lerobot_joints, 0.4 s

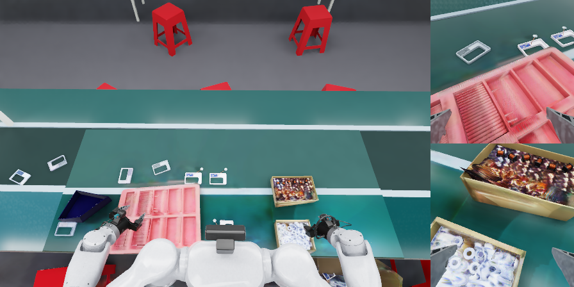R joints -1 48 -27 -125 49 22 31, 222 -403 158, 58 23 -78, 36 -93 0, 82. L joints 13 43 26 -121 -59 -3 -27, 248 399 177, 74 -31 -60, -39 -92 -1, 83. Camera -97 19 1319, 53 2 -85, 2 -100 -1
{"right_j1.pos": -0.5, "right_j2.pos": 47.8, "right_j3.pos": -26.7, "right_j4.pos": -125.3, "right_j5.pos": 48.8, "right_j6.pos": 22.5, "right_j7.pos": 31.1, "right_grip.pos": 99, "left_j1.pos": 12.9, "left_j2.pos": 42.7, "left_j3.pos": 25.5, "left_j4.pos": -120.5, "left_j5.pos": -59.1, "left_j6.pos": -2.9, "left_j7.pos": -27.2, "left_grip.pos": 100}

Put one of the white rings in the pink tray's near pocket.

{"right_j1.pos": -5.3, "right_j2.pos": 32.0, "right_j3.pos": -17.2, "right_j4.pos": -131.6, "right_j5.pos": 52.7, "right_j6.pos": 56.5, "right_j7.pos": 24.0, "right_grip.pos": 99, "left_j1.pos": 12.9, "left_j2.pos": 42.7, "left_j3.pos": 25.5, "left_j4.pos": -120.5, "left_j5.pos": -59.1, "left_j6.pos": -2.9, "left_j7.pos": -27.2, "left_grip.pos": 100}
